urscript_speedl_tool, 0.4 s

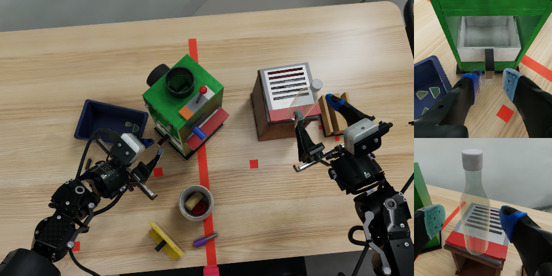R 182 581 217, -45 7 89, 89 -1 45, 56. L -106 734 181, 61 50 62, 71 0 -71, 23. Camera 813, 0 96 26, 100 0 0

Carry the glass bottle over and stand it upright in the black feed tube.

speedl(in_tool([-0.001, 0.003, 0.029, 0.00, 0.00, 0.00]), a=5) # right
rq_move(103) # right
speedl(in_tool([0.003, 0.000, -0.025, 0.00, 0.00, 0.00]), a=5) # left
rq_move(193) # left
